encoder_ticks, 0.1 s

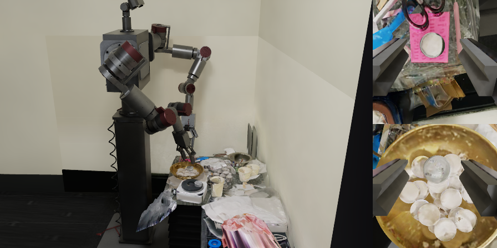R joints 134 -100 -144 -62 25 73 17, 255 2 89, 22 27 -94, 78 -62 1, 52. L joints 9 67 59 -110 -26 27 -49, 226 201 87, -3 -22 -97, -99 14 0, 52. Camera 416 -1780 955, -9 93 -34, 100 10 0
3570,913,415,1347,2328,2874,2236,52,2148,2816,2714,797,1757,2351,1486,52

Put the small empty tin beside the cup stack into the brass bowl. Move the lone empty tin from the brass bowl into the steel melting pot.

3570,913,415,1347,2328,2874,2236,50,2148,2815,2714,797,1757,2351,1486,53
